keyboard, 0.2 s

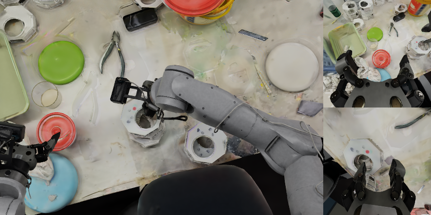R -42 1162 225, -31 95 7, 24 0 97, 69. L -331 1036 125, 10 54 83, 99 3 -13, 121. Camera 1286, 0 99 17, 100 0 0

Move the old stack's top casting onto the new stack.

R> a1 f20 s1
